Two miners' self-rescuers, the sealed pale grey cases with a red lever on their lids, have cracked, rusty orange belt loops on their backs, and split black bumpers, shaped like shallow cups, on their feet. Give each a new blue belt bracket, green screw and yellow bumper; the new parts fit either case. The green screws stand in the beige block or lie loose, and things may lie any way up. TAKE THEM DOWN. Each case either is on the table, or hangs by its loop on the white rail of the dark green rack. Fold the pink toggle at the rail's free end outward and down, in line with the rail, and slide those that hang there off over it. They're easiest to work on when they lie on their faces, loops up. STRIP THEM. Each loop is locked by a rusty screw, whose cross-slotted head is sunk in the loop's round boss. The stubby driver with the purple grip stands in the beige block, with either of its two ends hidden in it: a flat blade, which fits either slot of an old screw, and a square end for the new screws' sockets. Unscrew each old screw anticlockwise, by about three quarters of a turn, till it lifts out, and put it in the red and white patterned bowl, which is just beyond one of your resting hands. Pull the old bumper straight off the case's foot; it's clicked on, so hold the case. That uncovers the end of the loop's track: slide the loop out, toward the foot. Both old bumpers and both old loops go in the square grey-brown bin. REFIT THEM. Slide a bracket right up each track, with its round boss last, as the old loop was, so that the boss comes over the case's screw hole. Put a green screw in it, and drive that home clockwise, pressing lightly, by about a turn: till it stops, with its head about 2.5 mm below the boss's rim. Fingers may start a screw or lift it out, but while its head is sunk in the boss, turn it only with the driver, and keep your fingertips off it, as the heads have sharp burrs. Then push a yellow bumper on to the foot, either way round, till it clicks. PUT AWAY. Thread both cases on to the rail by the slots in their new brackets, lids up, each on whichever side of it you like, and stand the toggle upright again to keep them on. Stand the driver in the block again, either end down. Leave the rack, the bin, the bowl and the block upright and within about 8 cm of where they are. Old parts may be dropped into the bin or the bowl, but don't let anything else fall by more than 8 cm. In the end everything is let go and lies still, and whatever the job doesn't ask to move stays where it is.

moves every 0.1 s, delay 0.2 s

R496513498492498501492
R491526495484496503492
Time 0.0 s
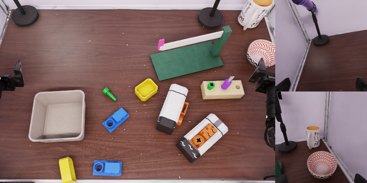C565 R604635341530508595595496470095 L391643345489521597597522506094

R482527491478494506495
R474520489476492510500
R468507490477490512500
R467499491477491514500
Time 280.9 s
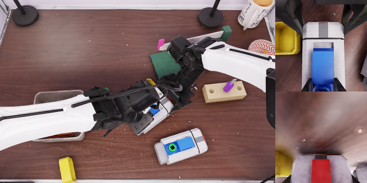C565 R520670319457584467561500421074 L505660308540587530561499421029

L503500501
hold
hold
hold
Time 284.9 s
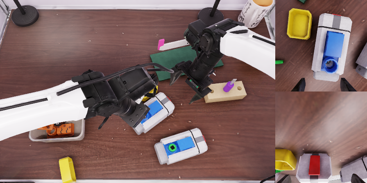C565 R540659329471593479567504426086 L495646311531593521580487441050

R593476507517484474500 L452490512459445505500
R574480505512487478500 L454510512458444505500
R557482502509490483500 L458518514460444503500
R534486499505493489500 L458530515461444503500
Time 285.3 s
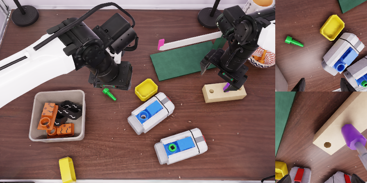C565 R565652334493600496576503435086 L483640323524597507597476496050

R520489495503495494500 L460537516462444504500
R513491494501497497500 L465537514466450504500
R511492494 L469535512469456504500
R511491495 L478521504477470503500
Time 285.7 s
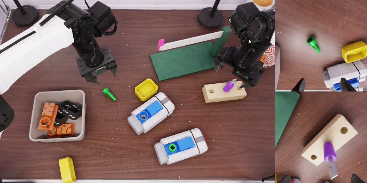C565 R571650335501600500579499438086 L470654335523597488584487553050

R512491496501500499500 L485508500484480502500
R510492496 L494495492490489501500
R507494497 L499488487492494500500
R506496496 L499487486493496500500
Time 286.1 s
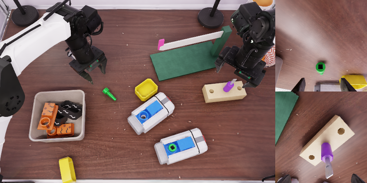C565 R573649334501600500579499438086 L464664341524595480568498573050

R505496496 L499487486494497500500
R505496496 L498488486494497500500
R505495497 L499488485494498500500
R503496499 L498488487494498500500
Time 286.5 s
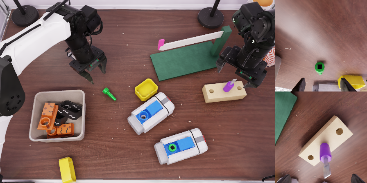C565 R573649334501600500579499438086 L464664340525595480567498574050

R502498499 L498489489496499500500
L499490493
L500491497
L500492499
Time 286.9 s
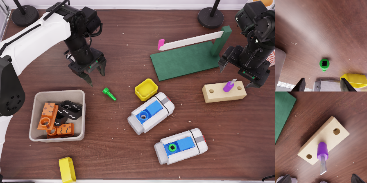C565 R574648334501600501579499438086 L464663337525593474565503576050

L500492501
L500494501
L500497501
hold
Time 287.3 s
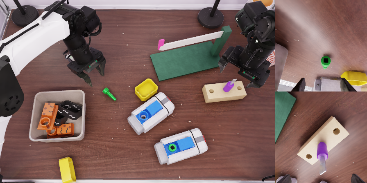C565 R574648333501600501579499438086 L464661337526593475565502576050

L500504500
L500504500
L500504500
L500504500
L500503500
L500503500
L500503500
L500503500
R499504504502500500460 L504506501500500500490
R498508507504500501460 L508510502501500500490
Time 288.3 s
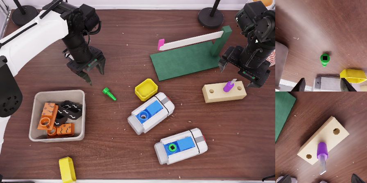C565 R574648333501600501579499438086 L464660337526593476565501576050

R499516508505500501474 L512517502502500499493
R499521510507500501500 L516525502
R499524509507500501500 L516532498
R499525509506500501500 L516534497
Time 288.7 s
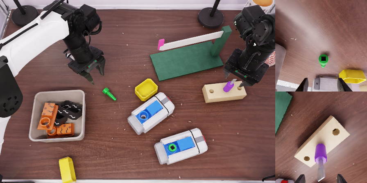C565 R575653332502600499579498438045 L465662337526594476566500575041

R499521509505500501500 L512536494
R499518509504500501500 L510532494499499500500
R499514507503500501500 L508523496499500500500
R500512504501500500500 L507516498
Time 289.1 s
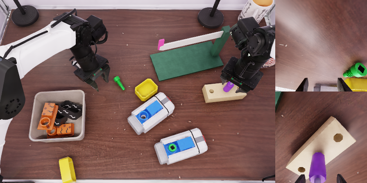C565 R575660332502600501579499438045 L467671334526594476566501575041

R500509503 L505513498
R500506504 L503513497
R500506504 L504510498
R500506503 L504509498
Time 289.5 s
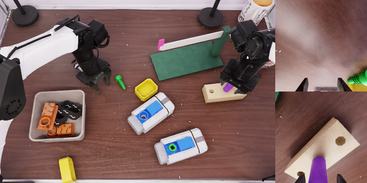C565 R575662332502600502579500438045 L468672334526594476567501575041

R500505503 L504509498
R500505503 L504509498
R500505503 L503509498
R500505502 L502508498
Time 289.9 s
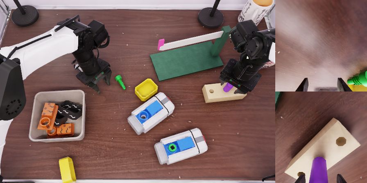C565 R575662332502600502579500438045 L469673334526594477567500575041

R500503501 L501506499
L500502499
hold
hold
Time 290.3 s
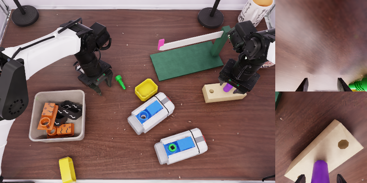C565 R575663333502600502579500438045 L469675333526593475566501575041

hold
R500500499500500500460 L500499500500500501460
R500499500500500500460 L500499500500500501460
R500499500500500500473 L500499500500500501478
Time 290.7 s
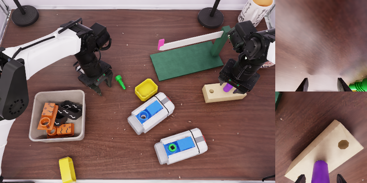C565 R575663333502600502579500438028 L469675333526593475566502575023

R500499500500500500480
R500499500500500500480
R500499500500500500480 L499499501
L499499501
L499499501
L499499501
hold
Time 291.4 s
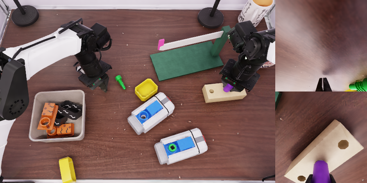C565 R575663333502600502579500438022 L469675333526593475566502575000

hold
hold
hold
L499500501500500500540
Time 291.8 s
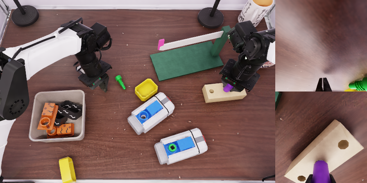C565 R575663333502600502579500438022 L469675333525593475566502575000

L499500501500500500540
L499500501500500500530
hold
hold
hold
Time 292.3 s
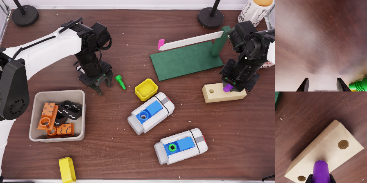C565 R575663333502600502579500438022 L469675333525593475566503575039

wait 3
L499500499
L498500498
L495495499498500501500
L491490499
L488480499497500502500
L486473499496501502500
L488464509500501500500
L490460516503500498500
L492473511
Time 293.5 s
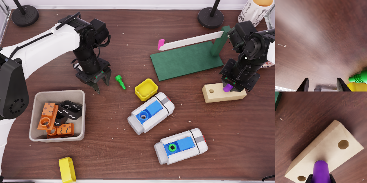C565 R575663333502600502579500438022 L468667335525593474565504576039

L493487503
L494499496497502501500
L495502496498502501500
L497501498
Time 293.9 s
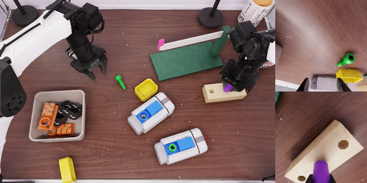C565 R575663333502600502579500438022 L466660338526594476564501577039

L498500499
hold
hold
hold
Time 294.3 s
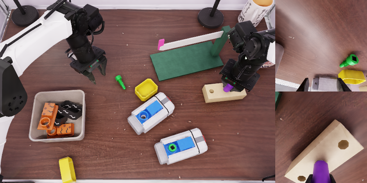C565 R575663333502600502579500438022 L466661338526593476565502576039

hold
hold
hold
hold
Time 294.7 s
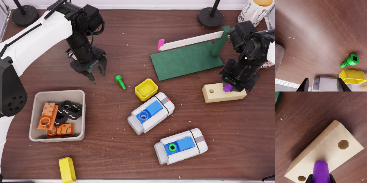C565 R575663333502600502579500438022 L465661337525593475566502575039

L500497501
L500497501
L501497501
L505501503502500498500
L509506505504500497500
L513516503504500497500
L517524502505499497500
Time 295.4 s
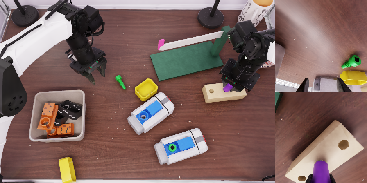C565 R575663333502600502579500438022 L465662337525593474566503575039

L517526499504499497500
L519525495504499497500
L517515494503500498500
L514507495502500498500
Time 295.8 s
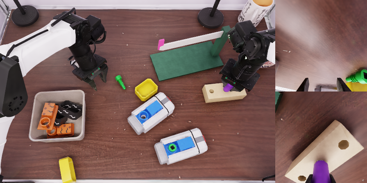C565 R575663333502600502579500438022 L466672335524593473566504575039

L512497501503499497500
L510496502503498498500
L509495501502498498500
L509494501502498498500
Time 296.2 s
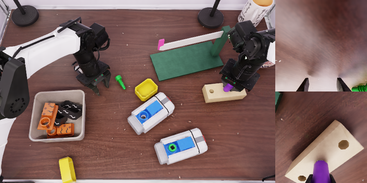C565 R575663333502600502579500438022 L467676333524593473567504574039

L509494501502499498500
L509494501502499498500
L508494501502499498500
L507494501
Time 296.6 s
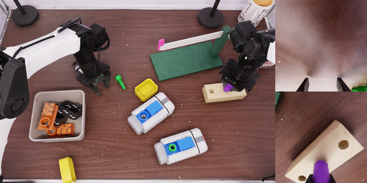C565 R575663333502600502579500438022 L468676333524593474566504575039

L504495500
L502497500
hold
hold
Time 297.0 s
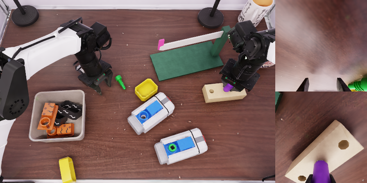C565 R575663333502600502579500438022 L469674334525594476566501575039

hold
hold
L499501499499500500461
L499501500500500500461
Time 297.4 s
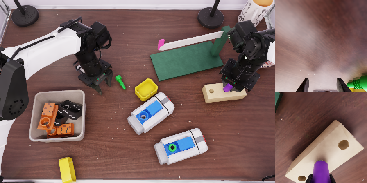C565 R575663333502600502579500438022 L469674334526593476566501575039

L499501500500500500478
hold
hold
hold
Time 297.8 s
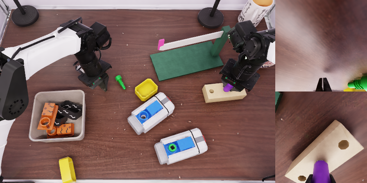C565 R575663333502600502579500438022 L469674333526593475566502575000

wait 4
L498495498499501501536
L497491496498501501536
L497482498499503501527
L499473501501505500500
L505470513508511496500
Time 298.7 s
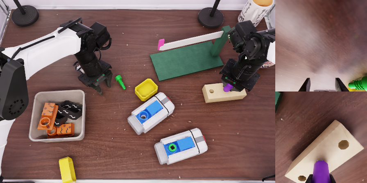C565 R575663333502600502579500438022 L469674333525593474566503575035

L509474522513517493500
L512480527516521493500
L513485531518523493500
L511494529516521496500
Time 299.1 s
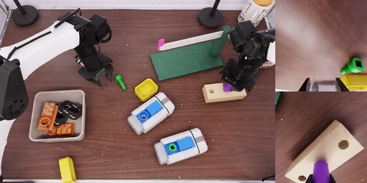C565 R575663333502600502579500438022 L472666338530594481573491568035

L508506525512518499500
L504516517507513502500
L501519511503509503500
L498518505501506504500
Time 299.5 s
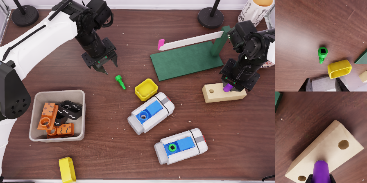C565 R575663333502600502579500438022 L477659347535593493581474552035

L498515504500504504500
L497515503500503504500
L497516502500502504500
L497517502499502504500
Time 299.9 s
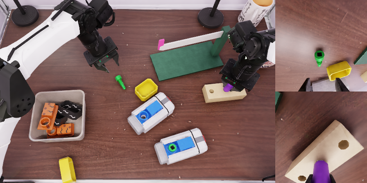C565 R575663333502600502579500438021 L477659348535593493582473550035

L497517502499502504500
L497516501499502504500
L498511500
L499503500
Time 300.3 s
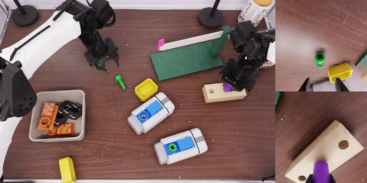C565 R575663333502600502579500438021 L477663348533594492584475549035

L501497501
L501497500
L501497500
hold
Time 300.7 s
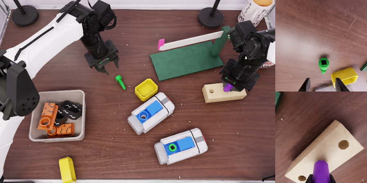C565 R575663333502600502579500438021 L476664349531595492584476548035

hold
L503501500501500499500
L504503501
L506508501
L508513502502500498500
L508518500
L508522499
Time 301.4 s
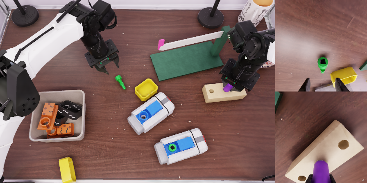C565 R575663333502600502579500438021 L477664349531595492585476547035

L508516501501500499500
L509511502
L507510502
L506512502
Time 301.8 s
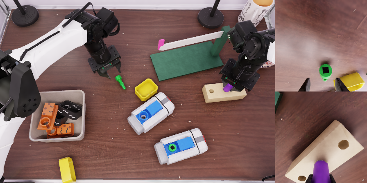C565 R575663333502600502579500438021 L478670347531595491585477546035

L504514500
L503513500
L502512499
L501510499499498500500
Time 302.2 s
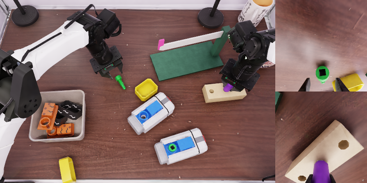C565 R575663333502600502579500438021 L479671347532595492586475545035

L501509500
L501507500
L501507500
L501507500
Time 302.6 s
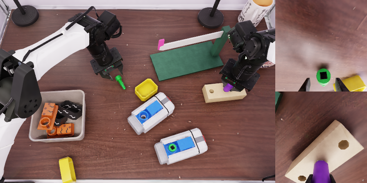C565 R575663333502600502579500438021 L479672347531595491586476545035

L501507500
L501507500
L501505499
L501504499
L500502499
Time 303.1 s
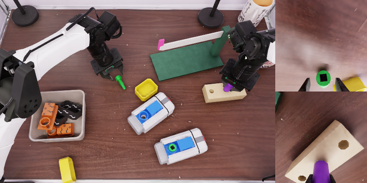C565 R575663333502600502579500438021 L479673347532594492585475546035

hold
hold
hold
L500499500500500500465
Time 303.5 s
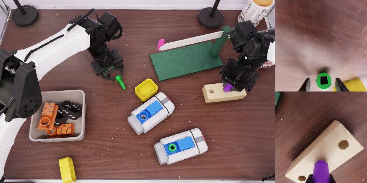C565 R575663333502600502579500438021 L480674347532595492585476547035

L500500500500500500465
L500500500500500500480
L500500500500500500480
L500499500500500500480
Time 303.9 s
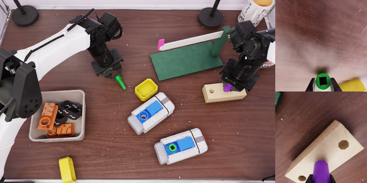C565 R575663333502600502579500438021 L480674347532595492585476547021

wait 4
R501498498 L500494501501501500490
R501496496498500500490 L500488501501502500490
R502490495 L506471505511508497490
R502484494 L512455508521515495490
R501478492497500500490 L521433498536527491490
R500474491497499499490 L529408490550537488490
R499470492 L533392481558541485490
R499468493498499500490 L536387482562541483490
